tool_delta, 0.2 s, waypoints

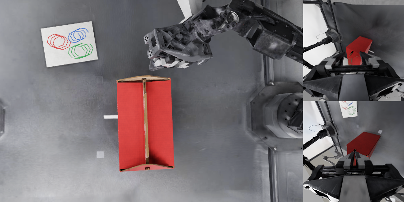R 48 629 114, -57 77 -29, 79 61 4, 0. L -7 599 -192, 56 77 30, -80 60 -3, 55. Camera 867, 7 100 6, 100 -7 0

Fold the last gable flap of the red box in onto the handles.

R495502503500500500500 L500500500500500500501
